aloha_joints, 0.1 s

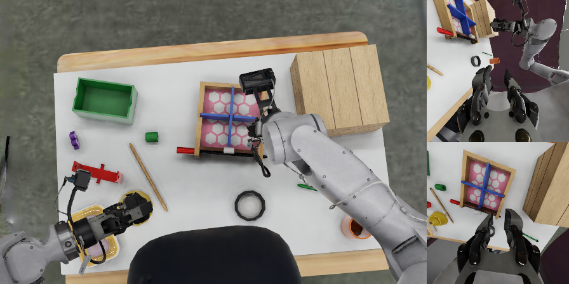R joints -55 -57 44 -104 -52 37 79, 422 -138 156, 33 11 -94, 18 -98 -5, 24. L joints 53 -17 -1 -110 -22 -36 0, 256 123 224, 35 -91 -21, -16 -28 95, 25. Camera 186 -9 1345, 17 -1 -99, -8 -100 0
[0.925, -0.292, -0.018, -1.927, -0.383, -0.623, -0.004, 0.20, -0.953, -0.997, 0.773, -1.818, -0.914, 0.645, 1.387, 0.20]

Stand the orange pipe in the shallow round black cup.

[0.902, -0.267, -0.030, -1.932, -0.370, -0.609, -0.029, 0.20, -1.016, -0.898, 0.797, -1.913, -0.879, 0.616, 1.359, 0.22]
